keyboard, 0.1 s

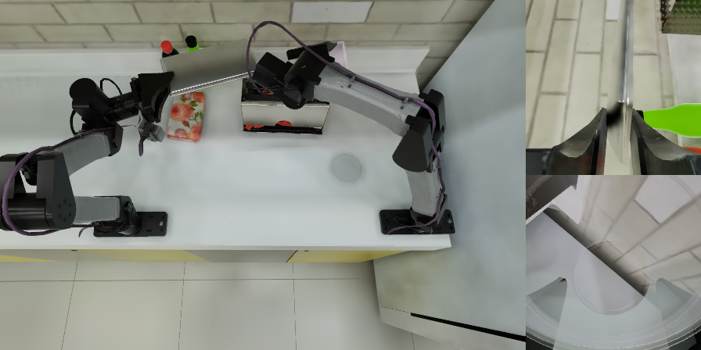R 171 637 514, 42 47 78, -28 -75 60, 83. L -234 649 478, 94 -1 34, 2 100 -2, 19. Camera 878, -1 94 33, 100 1 0

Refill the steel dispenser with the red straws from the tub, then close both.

R> x5 L> x19
